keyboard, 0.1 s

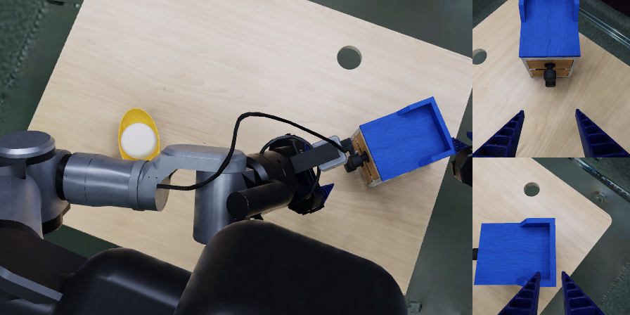R 371 1015 198, -21 81 55, 93 0 36, 25. L 144 1042 151, 63 74 24, 36 0 -93, 59. Camera 1226, 0 99 16, 100 0 0

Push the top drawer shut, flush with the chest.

esc
